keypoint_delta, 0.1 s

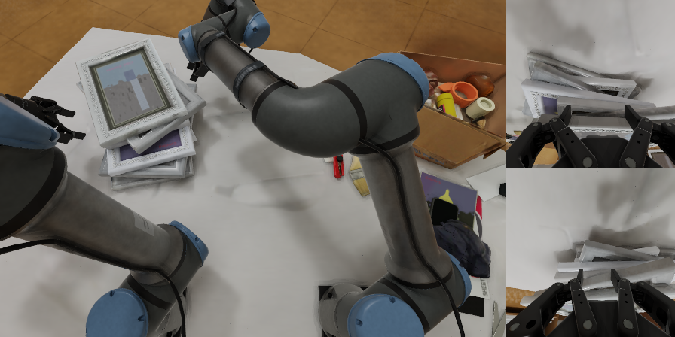R -207 613 634, -54 83 -17, 29 -1 -96, 50. L -519 608 419, 43 85 31, -57 -1 82, 88. Camera 754, 0 91 42, 100 0 0

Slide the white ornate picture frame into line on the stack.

R505492487503501505501502504 L492498516506500493496499497
